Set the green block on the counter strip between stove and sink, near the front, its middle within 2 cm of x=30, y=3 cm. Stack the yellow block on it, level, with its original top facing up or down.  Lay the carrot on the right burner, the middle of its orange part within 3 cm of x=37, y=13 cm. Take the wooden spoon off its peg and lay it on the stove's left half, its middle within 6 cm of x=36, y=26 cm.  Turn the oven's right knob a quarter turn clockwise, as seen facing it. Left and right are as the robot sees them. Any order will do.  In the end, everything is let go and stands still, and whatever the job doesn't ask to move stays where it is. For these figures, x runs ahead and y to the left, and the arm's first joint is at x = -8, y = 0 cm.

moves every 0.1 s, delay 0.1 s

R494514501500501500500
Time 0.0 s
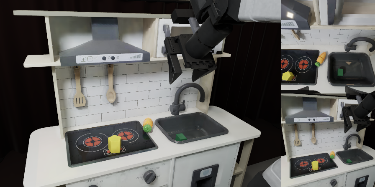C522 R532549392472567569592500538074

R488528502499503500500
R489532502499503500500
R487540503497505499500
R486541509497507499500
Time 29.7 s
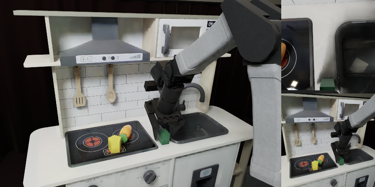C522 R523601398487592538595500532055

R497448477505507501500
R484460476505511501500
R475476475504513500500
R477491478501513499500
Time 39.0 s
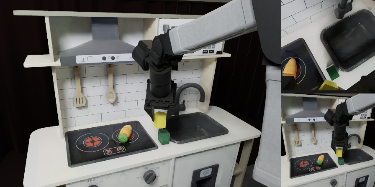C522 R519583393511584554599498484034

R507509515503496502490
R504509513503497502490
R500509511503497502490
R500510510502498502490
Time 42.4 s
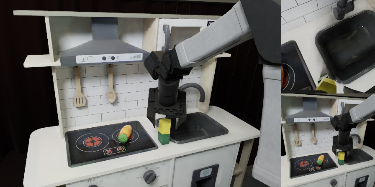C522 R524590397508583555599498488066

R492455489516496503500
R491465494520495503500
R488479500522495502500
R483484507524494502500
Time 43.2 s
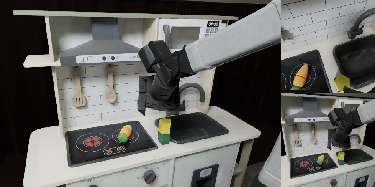C522 R514578395494561579600504504066

R472479523528495506500
R469480523528494505500
R467483523528494505470
R467483522529493505470
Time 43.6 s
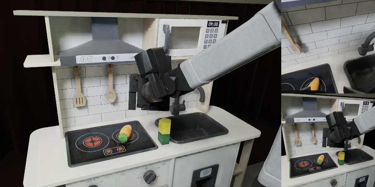C522 R505576401485541590599506514059

R469480521529494506484
R470477520529494507506
R472475518527494507500
R474474516526494507500
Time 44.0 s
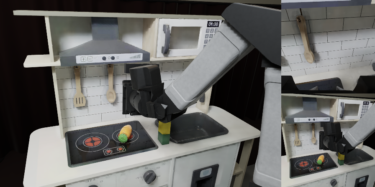C522 R495577407476520595597504523036

R474475514525494507500
R474476512523493506500
R475476511521493506500
R480472508517494507500
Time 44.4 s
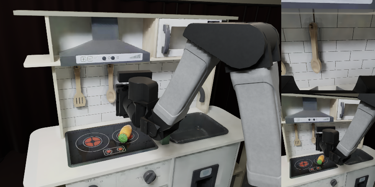C522 R489577412471501596596500529036

R484471508515496507500
R487476508512497506500
R488482509509497504500
R490488508507497503500
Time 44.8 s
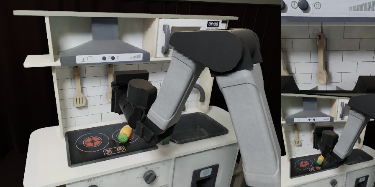C522 R484572414467488594594501533036

R492490507506497502500
R492491508506498502500
R493492509506498502500
R494493507505499502500
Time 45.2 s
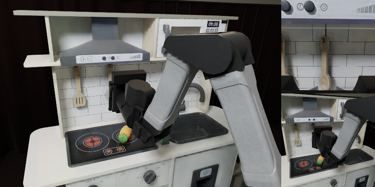C522 R482571416465484592593500535036

R496493504504499502500
R498493502503499502500
R498493501
R498494501
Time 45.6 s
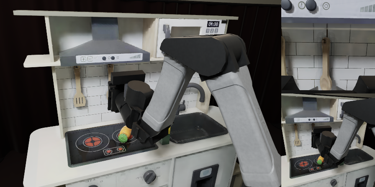C522 R481571417464482592593500536036

R499495502
R499496502
R499497501
hold
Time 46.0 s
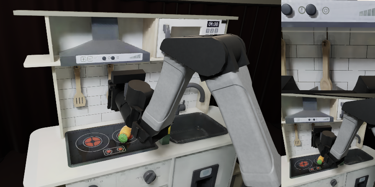C522 R481570418464480591593500537036

hold
hold
R496500509
R494500516
R493500520
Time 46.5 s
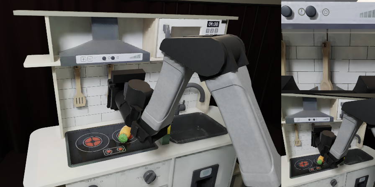C522 R480569419464478591593501537036

R495504518
R495508514497500497500
R495511511497500496500
R495512509497500496500
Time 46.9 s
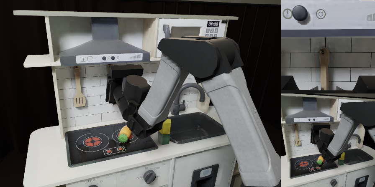C522 R478566425465476591593502536036

R496511508497500497500
R497509508497500497500
R497508509497500497500
R498508507497500497500
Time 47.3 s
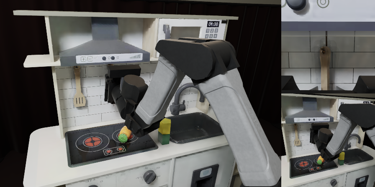C522 R477567428465476591593501536036

R498509505497500497500
R499511502496500497500
R500510501497500497500
R500509501497500498500
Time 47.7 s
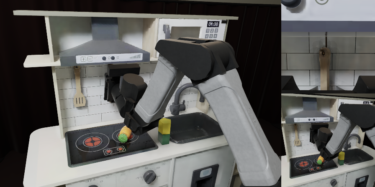C522 R477567429465476591593501536036

R500508501497500498500
R500508501497500498500
R500506500
R500503500
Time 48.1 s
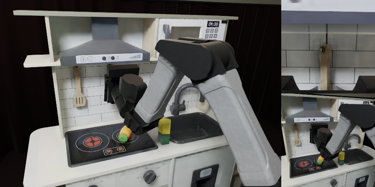C522 R477569429465479591593500536036

hold
hold
hold
R500499500500500501471
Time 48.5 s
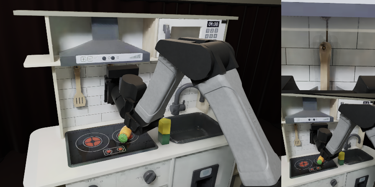C522 R477569429465480591593499536036

R500499500500500501471
R500499500500500501484
R501499500500500501489
R501499500500500501489
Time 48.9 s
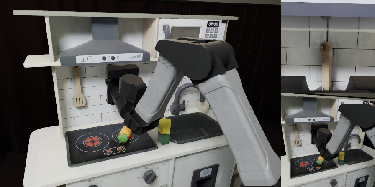C522 R476569429464480591593499536019

R501499500500500501489
R502498495
R502497490
R503497484
R505497479
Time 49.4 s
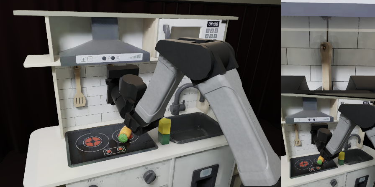C522 R476569429464480591593500537019

R505497482
R506497483
R506497484
R506493484
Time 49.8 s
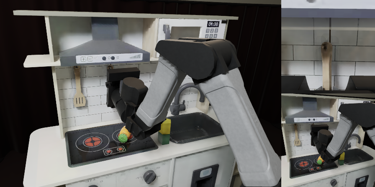C522 R477571424463481591593499538019

R503485484503501502490
R503479485504501503490
R503477486504501503490
R504477486505501503490
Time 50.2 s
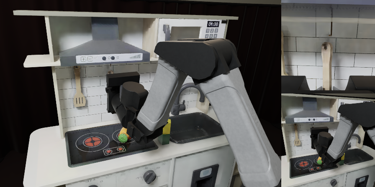C522 R478574421463484592593498537018

R503478487505501503490
R503479490505501503490
R503480493504502502490
R503479494504502502490
